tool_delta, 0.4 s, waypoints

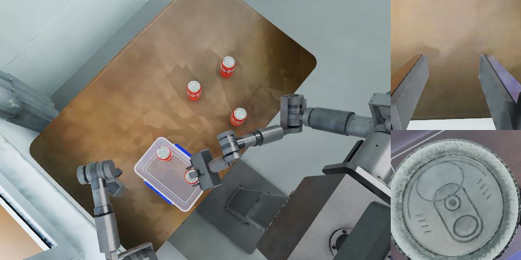R -19 1212 41, -49 85 -19, -36 0 93, 71. L -324 1164 15, 7 100 -6, 79 -10 -60, 33. Camera 1316, 0 98 20, 100 0 0

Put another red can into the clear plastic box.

R522512450498500502509 L504500499500500500499
